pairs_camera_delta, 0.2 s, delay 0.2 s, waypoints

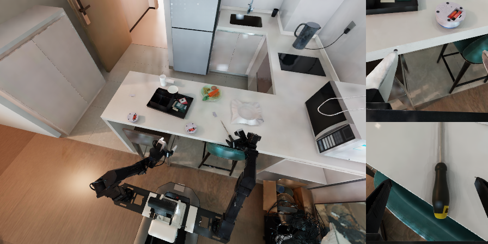R 362 118 1047, -28 -29 92, 94 -29 19, 101. L -97 141 960, 48 -54 69, 86 42 -27, 101. Camera 1023, 0 -53 -85

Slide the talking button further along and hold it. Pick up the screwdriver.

R: position x=+23 y=+9 z=+3 rotation rx=-1.1 ry=+0.0 rz=+0.0 grip=+1 | L: position x=+64 y=-17 z=+15 rotation rx=-1.3 ry=+1.5 rz=+4.3
